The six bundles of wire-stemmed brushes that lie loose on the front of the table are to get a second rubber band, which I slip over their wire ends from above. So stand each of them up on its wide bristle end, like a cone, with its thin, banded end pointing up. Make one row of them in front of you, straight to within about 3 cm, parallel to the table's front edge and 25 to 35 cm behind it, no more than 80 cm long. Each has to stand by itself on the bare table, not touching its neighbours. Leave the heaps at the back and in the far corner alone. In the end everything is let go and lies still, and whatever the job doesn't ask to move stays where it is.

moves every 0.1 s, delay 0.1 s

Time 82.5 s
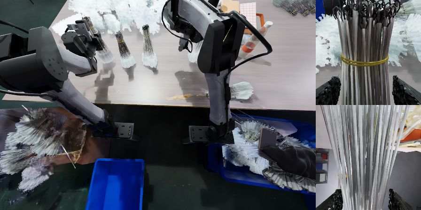C568 R561596382583546531465501594048 L416596392496505600600498504056

R500495499 L499491500
R500496500 L499493500
R499497500 L499494500
R499497500 L498497500
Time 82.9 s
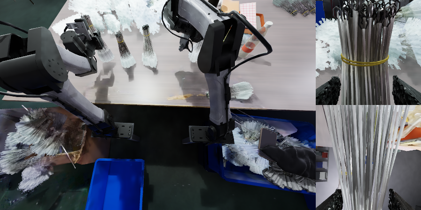C568 R561595382584545531465501593048 L417595392496503600600498504056

R499498499 L498499501
L498500501
L498500501
L498500501
L498500501
L498500501
L498500501
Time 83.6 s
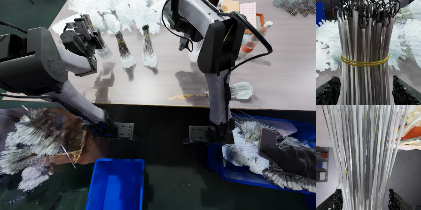C568 R561594382583545532465500594048 L417594392496503600600499504056

L498500501
R500502500
R500503500
R500503500
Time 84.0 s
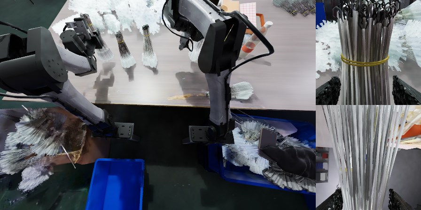C568 R561594382583545532465499594048 L417594392496502600600499504056

R499503500 L500502500
R500503500
R500503500
R500503500
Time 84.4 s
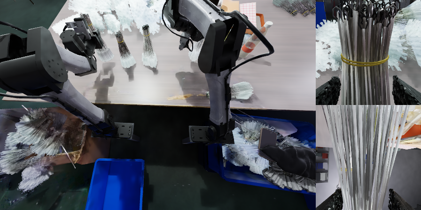C568 R561594382583545532465499594048 L417594392495503600600499505056

R499502500
R499502500
hold
R500513500 L500511500
R500523500 L500522500
R499530502 L500531500
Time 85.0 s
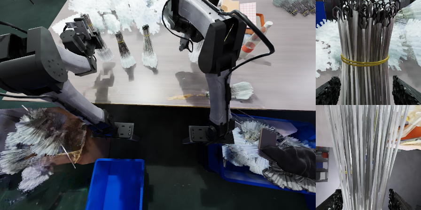C568 R562599380584545530465504594048 L416594392495502600600499505056

R497529505503500502490 L500541499
R497520507505500503490 L501540497
R497514507505500503490 L501534495
R497506506505500503490 L502522495
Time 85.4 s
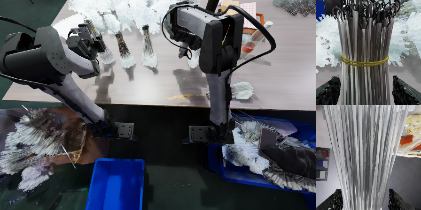C568 R562606380584545530465504594048 L416601393495502600600499505056

R497504506504500503490 L502520495
R497504505504500503490 L502520494
R497504505503500503490 L502521494
R497504504503500502490 L502523494497501499490
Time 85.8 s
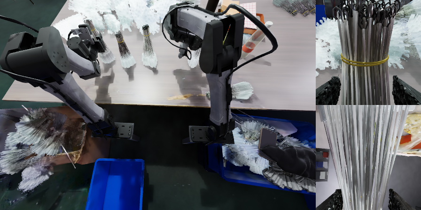C568 R562606381584545530465502594048 L416601393495500600600499505056

R497504504502500502490 L502523494497501499490
R497504504502500502540 L501520496497501499535
R498504503501500502540 L501519497495501498535
R498504502501500502536 L500519498494500498530
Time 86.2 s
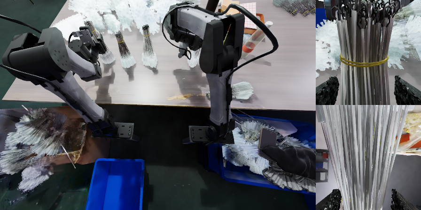C568 R562606382584545532465499594085 L416602392495498600600500505089

R499504500499500501505 L501515499495500498500
R499503498 L501511500496500499500
R500503498 L500508500496500499500
R500503498 L500506500497500499500
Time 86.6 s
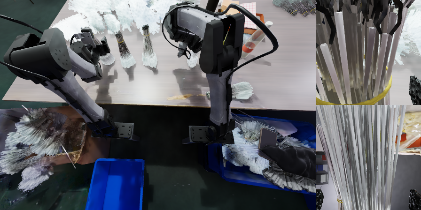C568 R561606382583546532465498594089 L417605392495500600600499505090

R501502498 L500505500
R496490497498500501500 L500499494
R491477496499500503500 L500494488
R494463497501499507500 L500488484
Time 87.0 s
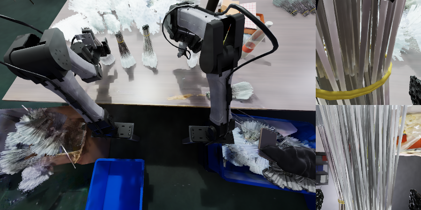C568 R561602382582548532465496594089 L417609390495506600600498505090

R498457498502499510500 L500475483504501501500
R503457496501498512500 L499467483507501501500
R503449495503495512500 L500468482507502501500
R503444493505493512500 L502471482505502501500
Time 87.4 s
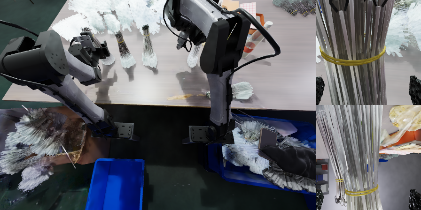C568 R559593383576554535465489593089 L417605385494505600600498506090

R501443492506492512500 L503471482505503500500
R499458496505493509500 L502474487505503500500
R489465493505493507500 L502477487505503500500
R481471489504492506500 L503479485504503500500
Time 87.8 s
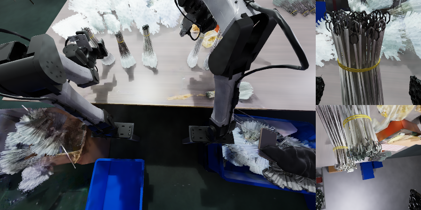C568 R559579380568559543462478590089 L417600381495502600600499505090

R474467486506491507500 L504477482504502500500
R477468487506492506500 L503476486505502500500
R476470479506493507500 L504476486505502500500
R478476472505495508500 L503479484504503499500
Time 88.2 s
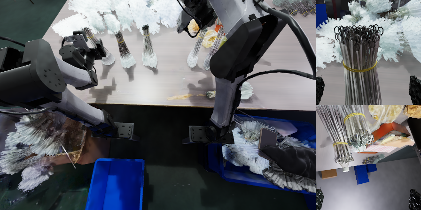C568 R552571376561561551457472586089 L417597376495501600600499505090

R474480465504495509500 L504478480504503499500
R488494461500498511500 L504476479505503499500
R505507461495501512500 L506477479505503499500
R519517462492504513500 L506480480505503498500
